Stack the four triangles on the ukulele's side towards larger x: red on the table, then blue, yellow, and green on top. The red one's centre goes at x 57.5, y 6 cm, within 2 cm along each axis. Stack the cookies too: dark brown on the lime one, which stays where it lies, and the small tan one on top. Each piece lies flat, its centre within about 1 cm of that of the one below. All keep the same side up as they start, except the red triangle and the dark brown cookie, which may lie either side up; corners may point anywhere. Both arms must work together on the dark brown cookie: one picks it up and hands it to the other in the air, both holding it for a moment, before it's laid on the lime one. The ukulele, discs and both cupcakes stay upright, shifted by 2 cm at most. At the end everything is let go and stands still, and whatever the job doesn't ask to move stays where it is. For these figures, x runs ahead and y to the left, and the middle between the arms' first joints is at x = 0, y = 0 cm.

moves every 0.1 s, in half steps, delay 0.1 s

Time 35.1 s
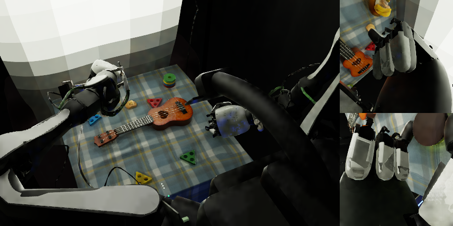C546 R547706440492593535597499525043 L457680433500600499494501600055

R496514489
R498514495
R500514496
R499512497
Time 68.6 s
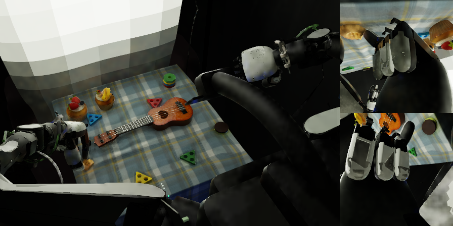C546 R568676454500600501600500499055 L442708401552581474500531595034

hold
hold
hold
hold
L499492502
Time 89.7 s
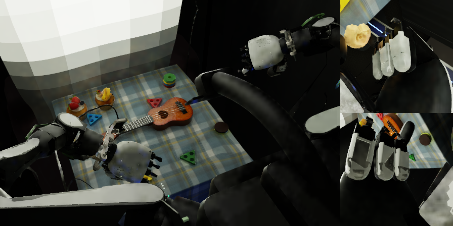C546 R574675467500600500600500499056 L484696381498600500597502476028

R503500508 L548498539
L550498544501498498500
L562498558
L548496539
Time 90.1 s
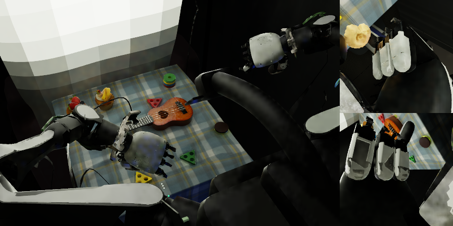C546 R575674469499600501600501499056 L492696389498600500597502477028

L549496537
L553498543
L562498558503498499500
L548496539
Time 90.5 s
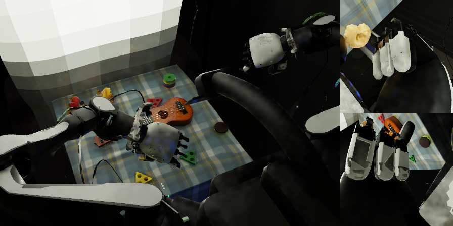C546 R575674469500600501600500499056 L501696397499600500598501478028

L549496537
L553498543
L562498558503498499500
L549496537
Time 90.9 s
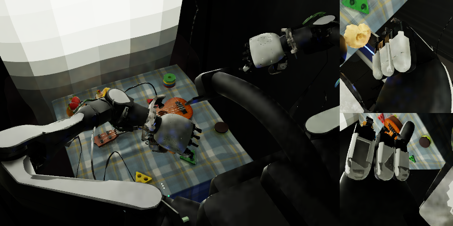C546 R575674469500600501600500499056 L509696405499600500598501479028

L550496535
L553498543
L562498558503498499500
L549496537
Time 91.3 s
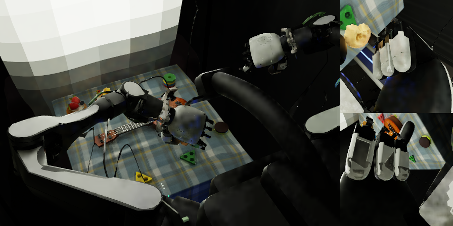C546 R575674469500600501600500499056 L517696412499600501598501480028

L550496535
L553498543500500500500
L562498558
L549496537
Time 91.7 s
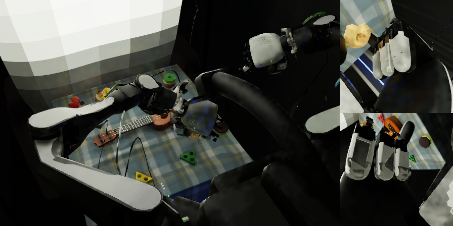C546 R575674469500600501600500499056 L526696420499600501598501481028

L553500534501500498500
L554506541
L558508552
L547502536500498500500
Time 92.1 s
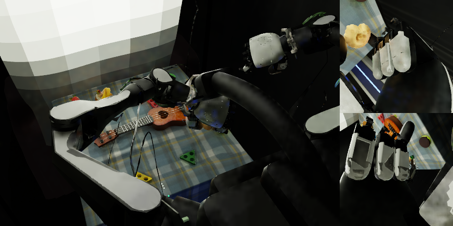C546 R575674469500600501600500499056 L534697427499600501598501482028

L542506528
L537508525
L530510526
L528508521
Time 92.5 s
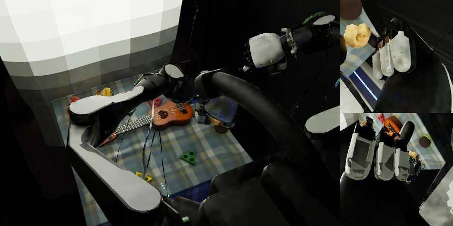C546 R575674469500600501600500499056 L541698433499600501599501484028

L524508515
L520506513
L517506510
L515504511
